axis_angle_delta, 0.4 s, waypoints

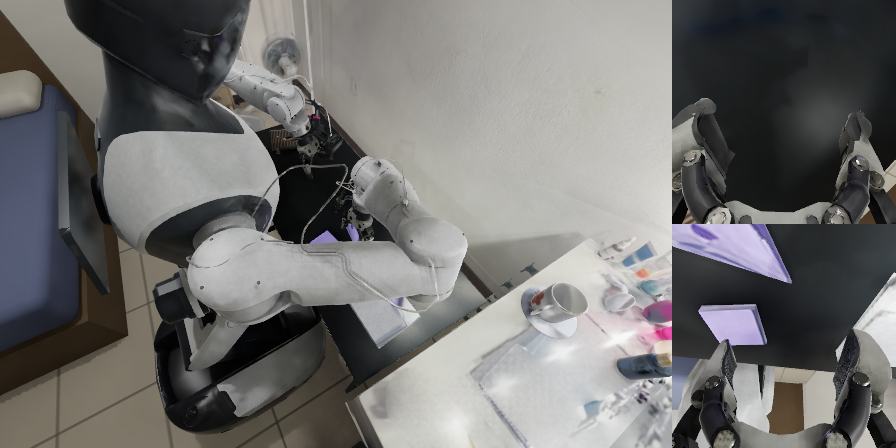R 321 -81 50, -18 -3 -98, 21 -98 -1, 89. L 346 205 102, 25 -35 -90, -88 -48 -5, 95. Camera 39 -447 787, 29 49 -82, 87 -49 1

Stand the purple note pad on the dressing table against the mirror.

right position: -7.3 6.1 -2.2; rotation: 0.17 -0.98 -0.05 9.8
left position: 4.9 10.3 3.3; rotation: -0.74 -0.32 0.60 16.7; gripper: 9.5
